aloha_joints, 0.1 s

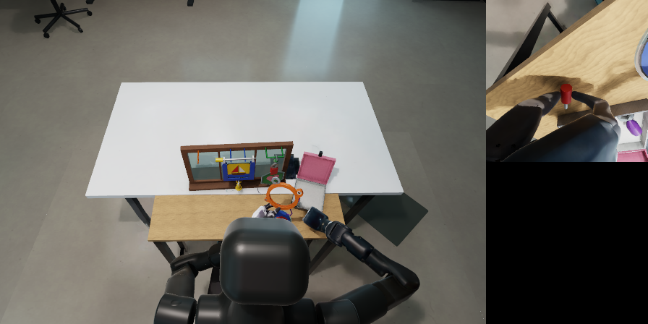R joints -31 -58 47 -18 -55 -5 30, 401 -257 12, 26 -18 -95, 55 83 0, 12, tips 1 93 167, 1 130 179, -12 97 120, -32 101 120, -51 103 118. L joints -33 12 -55 -23 -71 3 54, 390 -95 204, 17 -82 54, 87 -13 -48, 12, tips -13 113 154, -13 153 160, 5 116 106, 20 117 104, 41 119 104. Camera -81 41 1200, 56 1 -83, 3 -100 1
[-0.569, 0.214, -0.954, -0.397, -1.239, 0.059, 0.936, 0.14, -0.013, 0.113, 0.154, -0.013, 0.153, 0.160, 0.005, 0.116, 0.106, 0.020, 0.117, 0.104, 0.041, 0.119, 0.104, -0.540, -1.009, 0.822, -0.312, -0.956, -0.082, 0.520, 0.14, 0.001, 0.093, 0.167, 0.001, 0.130, 0.179, -0.012, 0.097, 0.120, -0.032, 0.101, 0.120, -0.051, 0.103, 0.118]

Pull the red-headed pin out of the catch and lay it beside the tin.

[-0.569, 0.214, -0.954, -0.397, -1.239, 0.059, 0.936, 0.00, -0.013, 0.113, 0.154, -0.013, 0.153, 0.160, 0.005, 0.116, 0.106, 0.020, 0.117, 0.104, 0.041, 0.119, 0.104, -0.531, -1.001, 0.826, -0.310, -0.959, -0.077, 0.517, 0.00, 0.001, 0.093, 0.167, 0.001, 0.130, 0.179, -0.012, 0.097, 0.120, -0.032, 0.101, 0.120, -0.051, 0.103, 0.118]
